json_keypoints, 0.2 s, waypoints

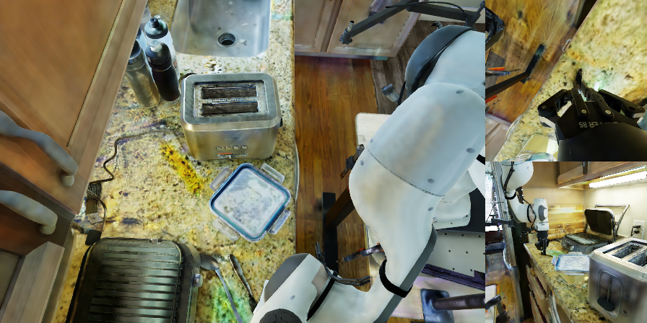R 436 376 19, -1 0 -100, 82 57 -1, 19. Camera 494 360 850, 3 -45 -89, -100 -8 0
{"arm": {"points": [437.3, 376.9, 139.1, 420.1, 365.3, 19.3, 452.0, 387.4, 18.9]}}

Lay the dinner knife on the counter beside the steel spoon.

{"arm": {"points": [439.4, 380.1, 135.2, 426.6, 371.6, 15.3, 450.6, 388.1, 15.1]}}
